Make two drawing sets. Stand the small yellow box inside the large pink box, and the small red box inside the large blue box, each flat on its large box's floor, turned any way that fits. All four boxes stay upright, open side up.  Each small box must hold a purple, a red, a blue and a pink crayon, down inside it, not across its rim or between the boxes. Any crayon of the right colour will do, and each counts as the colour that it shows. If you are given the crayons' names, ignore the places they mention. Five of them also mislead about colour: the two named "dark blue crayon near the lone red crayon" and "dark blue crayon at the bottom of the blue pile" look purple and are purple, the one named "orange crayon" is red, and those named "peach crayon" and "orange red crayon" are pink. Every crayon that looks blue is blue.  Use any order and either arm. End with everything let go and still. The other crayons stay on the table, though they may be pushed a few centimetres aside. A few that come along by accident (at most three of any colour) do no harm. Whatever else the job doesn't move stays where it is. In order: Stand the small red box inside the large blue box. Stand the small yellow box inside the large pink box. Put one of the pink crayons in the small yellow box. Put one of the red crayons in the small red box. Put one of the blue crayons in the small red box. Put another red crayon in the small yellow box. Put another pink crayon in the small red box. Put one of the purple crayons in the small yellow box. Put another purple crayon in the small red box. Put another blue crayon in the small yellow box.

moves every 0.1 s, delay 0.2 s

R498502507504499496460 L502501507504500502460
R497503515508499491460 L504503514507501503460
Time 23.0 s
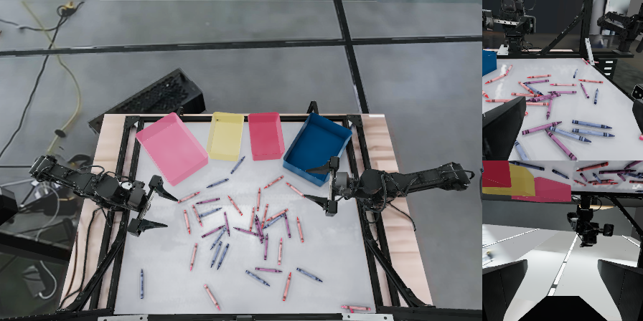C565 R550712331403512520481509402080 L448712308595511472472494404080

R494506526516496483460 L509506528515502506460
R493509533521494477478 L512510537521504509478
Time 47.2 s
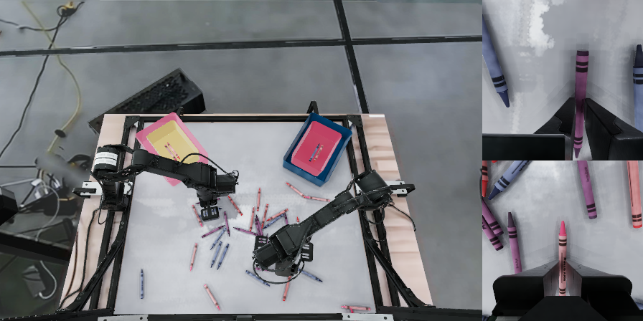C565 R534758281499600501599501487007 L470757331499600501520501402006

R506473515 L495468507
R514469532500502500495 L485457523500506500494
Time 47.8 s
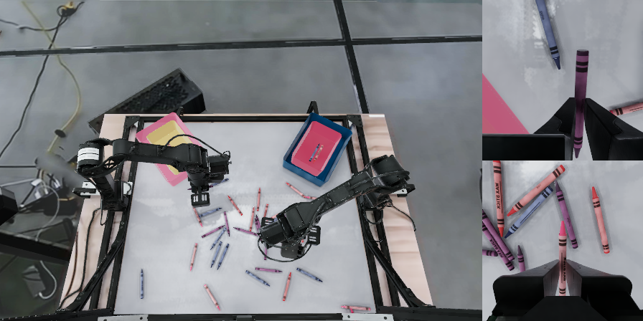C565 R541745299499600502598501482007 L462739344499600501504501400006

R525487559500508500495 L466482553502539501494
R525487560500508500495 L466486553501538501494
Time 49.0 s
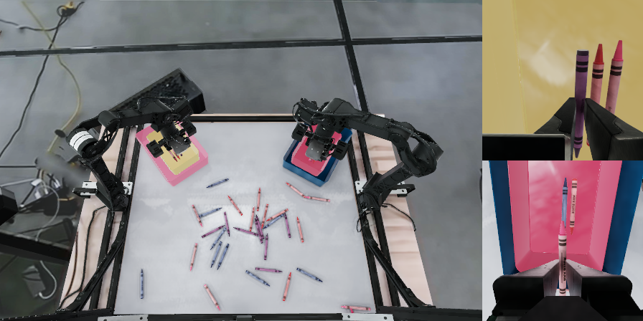C565 R570735372500600502587501450007 L437753383500600502420501440012

R504542514
R500535504
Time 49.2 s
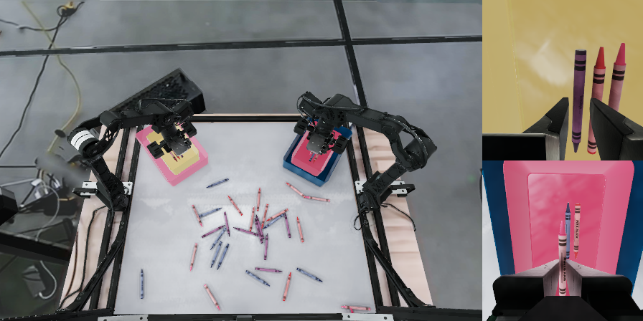C565 R572741377500600502585502448007 L436753383500600502420501440016

R499528502
R499515500500500501514
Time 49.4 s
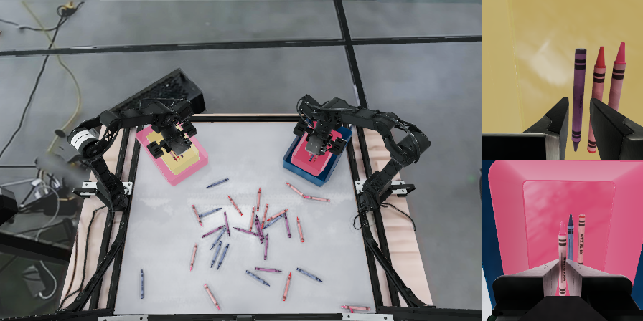C565 R572749378499600502586502448007 L436753383500600502420501440016

R500506499499500501511
R499500500500500500508
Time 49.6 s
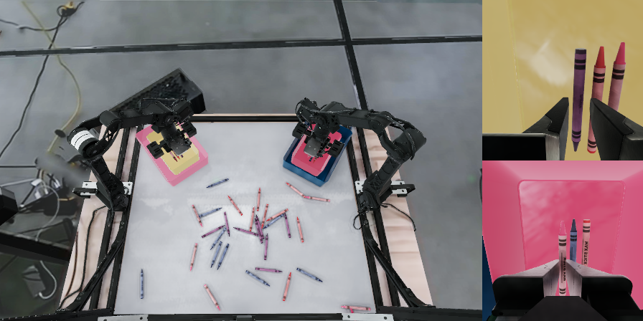C565 R572753378499600502585502448012 L436753383500600502420501440016

hold
hold
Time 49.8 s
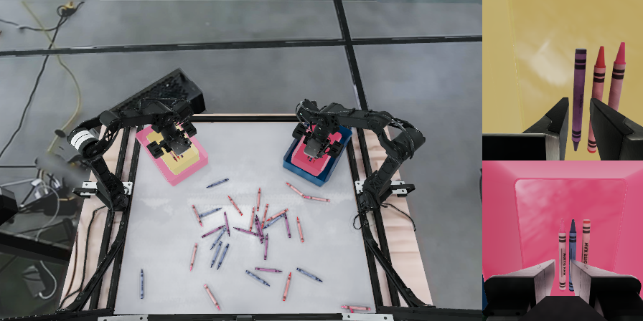C565 R572753377499600501586502448017 L436753383500600502420501440016

hold
hold
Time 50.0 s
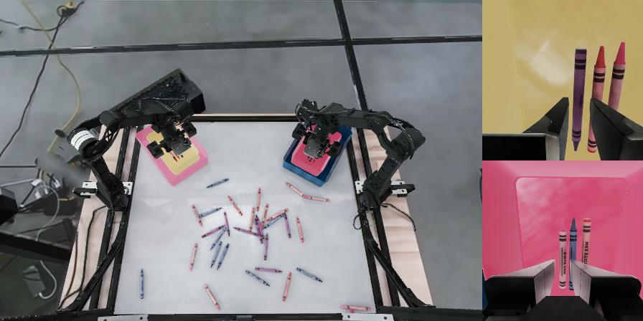C565 R572753377499600501586501449017 L436753383500600502420501440016

R499483498 L502485498
R498467496 L503470496
R491455482500500501510 L515460487500499500510
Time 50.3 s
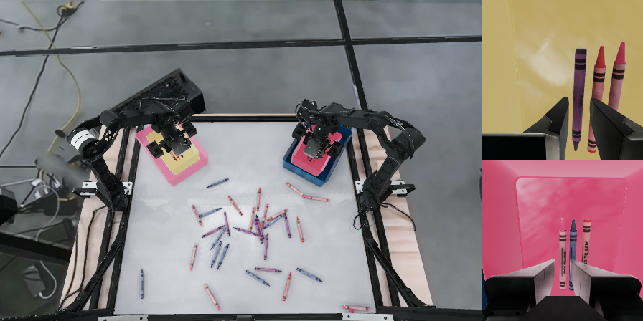C565 R571751378499600502586502449017 L437751384501600503420502440016

R485453469499499500510 L526459478500498499510
R476469454500496501506 L532472473500484499506
